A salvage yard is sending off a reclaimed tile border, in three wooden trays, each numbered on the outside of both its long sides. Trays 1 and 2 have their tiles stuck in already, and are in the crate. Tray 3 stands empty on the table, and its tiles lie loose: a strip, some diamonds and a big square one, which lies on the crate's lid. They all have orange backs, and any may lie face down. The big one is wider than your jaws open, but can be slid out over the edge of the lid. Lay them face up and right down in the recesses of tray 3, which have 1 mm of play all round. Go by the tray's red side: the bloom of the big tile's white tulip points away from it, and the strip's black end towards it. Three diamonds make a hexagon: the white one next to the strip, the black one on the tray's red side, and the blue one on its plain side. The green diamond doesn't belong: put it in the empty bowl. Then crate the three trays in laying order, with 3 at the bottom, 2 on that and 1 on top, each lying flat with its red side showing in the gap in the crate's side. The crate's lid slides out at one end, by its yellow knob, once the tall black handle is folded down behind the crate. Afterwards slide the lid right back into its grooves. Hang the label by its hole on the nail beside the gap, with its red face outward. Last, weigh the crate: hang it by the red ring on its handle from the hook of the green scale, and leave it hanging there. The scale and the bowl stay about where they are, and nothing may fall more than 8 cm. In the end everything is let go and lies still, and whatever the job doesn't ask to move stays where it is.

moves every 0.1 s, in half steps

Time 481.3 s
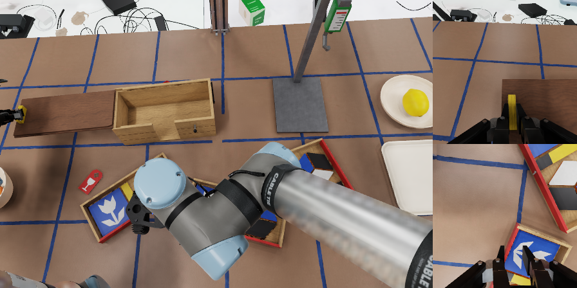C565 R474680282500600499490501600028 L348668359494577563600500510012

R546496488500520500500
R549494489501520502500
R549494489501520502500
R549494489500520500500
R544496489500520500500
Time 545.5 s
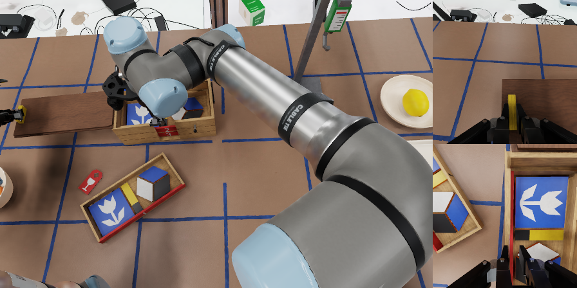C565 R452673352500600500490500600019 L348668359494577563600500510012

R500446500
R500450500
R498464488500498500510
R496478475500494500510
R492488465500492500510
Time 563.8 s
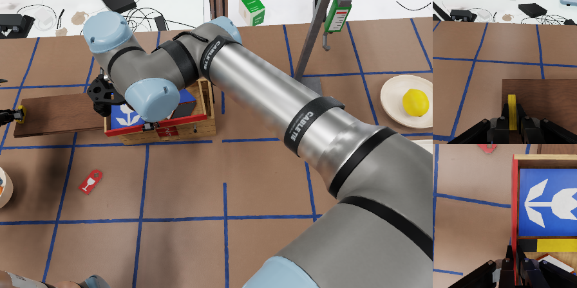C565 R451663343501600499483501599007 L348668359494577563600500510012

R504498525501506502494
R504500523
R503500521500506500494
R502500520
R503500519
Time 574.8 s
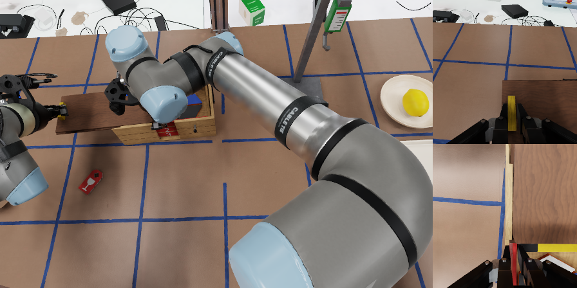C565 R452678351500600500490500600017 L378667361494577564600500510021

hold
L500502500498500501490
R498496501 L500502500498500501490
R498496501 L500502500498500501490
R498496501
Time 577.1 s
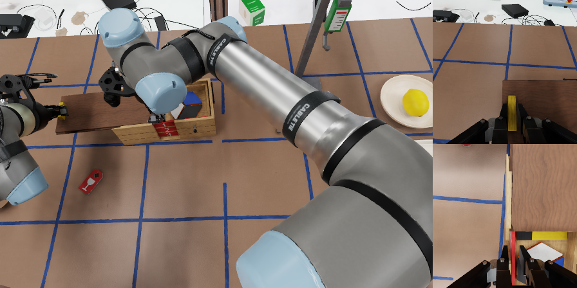C565 R454668351500600501491500600019 L378667361494577564600500510016

R542474489
R542476489
R542478489 L510500501
R543482488 L522500502
R545484487 L531500503
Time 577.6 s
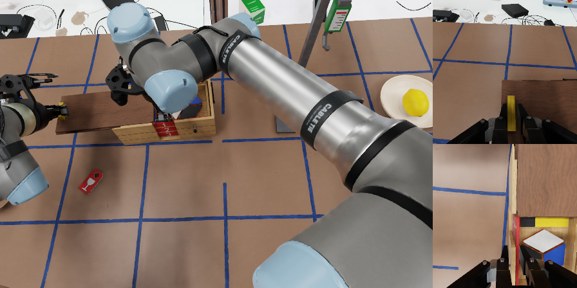C565 R460664349500600500491500600019 L379667361494577564600500510016

R546484488 L539500504
R548486488 L543500504
R548486488 L546500505
R548486488 L546502505
R538490491 L539500504
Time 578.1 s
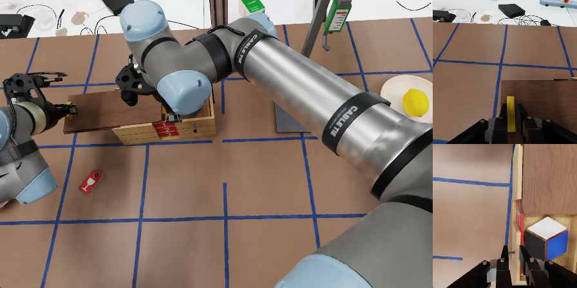C565 R466662347500600500491500600019 L384667361494577564600500510017

R537490489 L539502504
R537490489 L539502504
R542488489 L540502503
R543488488 L543504504
R546488488 L545504503
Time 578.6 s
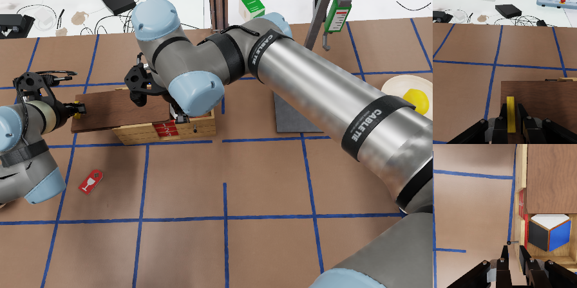C565 R472659345500600500491500600019 L390667362494577564600500510017

R548486488 L546504505
R548486488 L546504505
R537490489 L537502505
R537490489 L537502505
R539490488 L537502505
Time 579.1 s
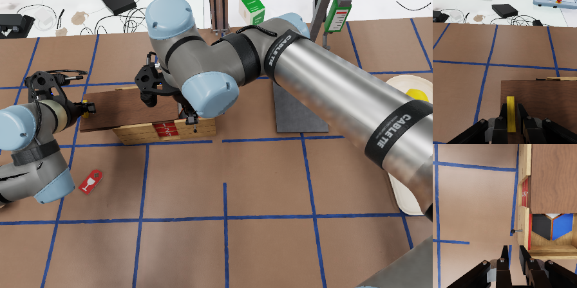C565 R478657343500600500491500600019 L396667362494577564600500510017

R542488489 L540502506
R545488487 L544502506
R545488487 L544502506
R547488486 L546502505
R547488486 L546502505
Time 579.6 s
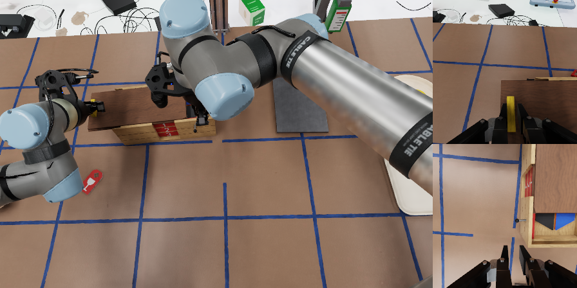C565 R484655341500600500491500600019 L403668363494577564600500510017

R537490489 L537502505
R526494493 L537502505
R516496496 L537502505
R509500500 L537502505
R504502500 L537502505
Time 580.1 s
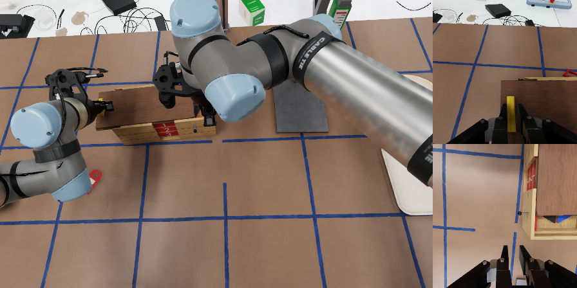C565 R488654340500600500491500600019 L408668364494577564600500510017

R503502501 L537502505
L534502504
L531502503
L527502504
L524502503
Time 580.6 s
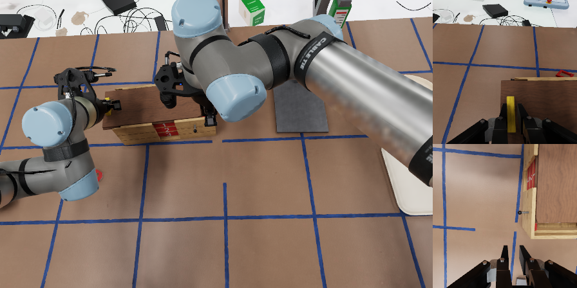C565 R489654340500600500491500600019 L413668364494577564600500510017

L523502504
L522502502
L520502503
L517502502
L514502501
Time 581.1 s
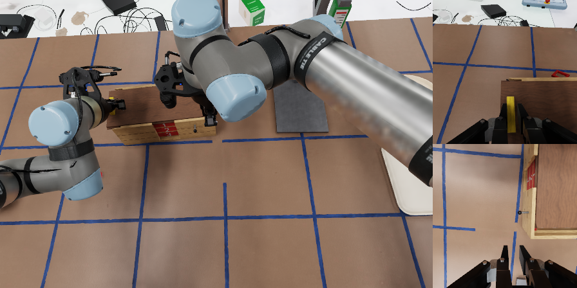C565 R489654340500600500491500600019 L415668364494577564600500510017

L513502502
L512504500
L512504500
L512504500
L510502501
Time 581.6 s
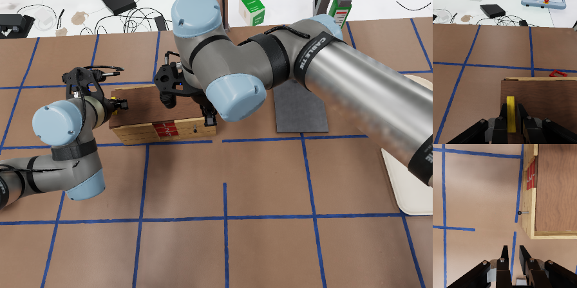C565 R488654340500600500491500600019 L417668364494577564600500510017

L510502501
L510502501
L510502501
L510502501
L510502501
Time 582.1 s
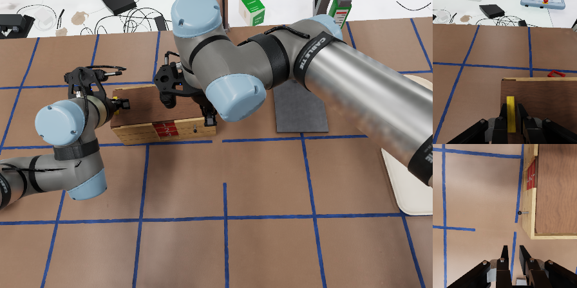C565 R488654340500600500491500600019 L418668365494577564600500510017

L510502501
L510504501
L510504501
L508504502
L507502501
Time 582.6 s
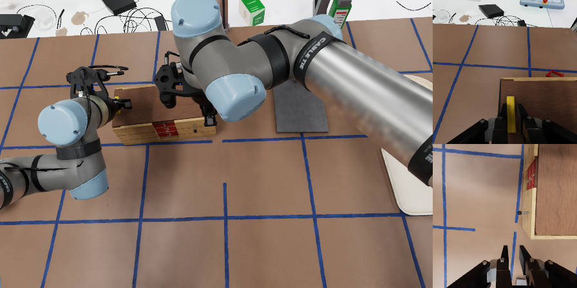C565 R488654340500600500491500600019 L419668365494577564599500510017

L504502500
L504502500
L504502500
L504502500
L504502500
L504502500
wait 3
R511500496 L503502501500500500513
R523500492 L503502501500500500513
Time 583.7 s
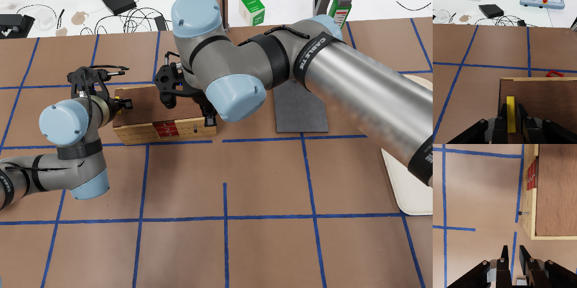C565 R489654340500600500491500600019 L420668365493577564599500510017

R534500488 L503502501500500500513
R542498489 L503502501500500500513
R545500487
R547500486
R547500486
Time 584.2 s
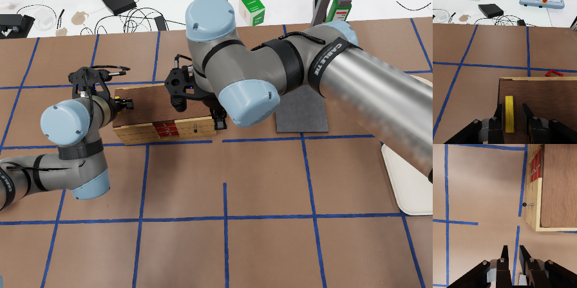C565 R495654338500600500491500600019 L420668365493577564599500510030

R541500487
R542498486 L499490498
R542498486 L498478496
R545498487 L499468494
R547500486 L499460494
